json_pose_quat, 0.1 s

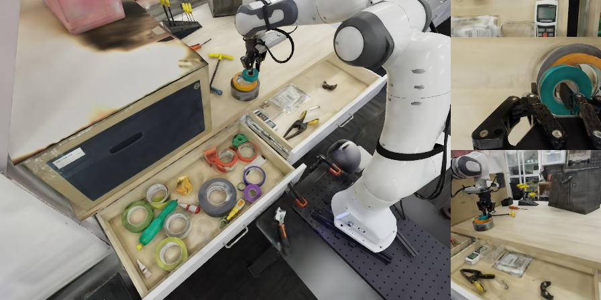R 650 -119 87, -14 0 -99, 0 100 0, 39. Camera 72 540 800, 41 -35 -84, -65 -76 0
{"arm": {"position": [0.650, -0.119, 0.087], "rotation": [0.069, -0.002, -0.998, 0.001], "gripper": 0.039}}

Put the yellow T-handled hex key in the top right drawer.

{"arm": {"position": [0.651, -0.118, 0.087], "rotation": [0.069, -0.004, -0.998, 0.001]}}
